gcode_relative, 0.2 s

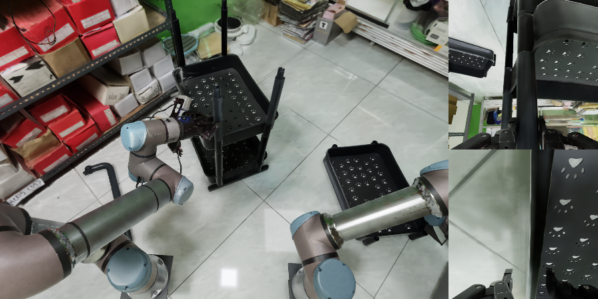R 470 -876 77, 63 11 -77, -18 98 0, 44. L 464 76 539, 58 -69 -43, 77 64 0, 27. Camera -97 14 1209, 55 3 -83, 6 -100 0

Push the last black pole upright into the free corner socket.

T1 G91 G1 X0.0 Y0.0 Z0.0 A0.0 B0.0 C0.0 S3.6
T2 G91 G1 X0.0 Y1.0 Z-2.0 A0.0 B0.0 C0.0 S43.4
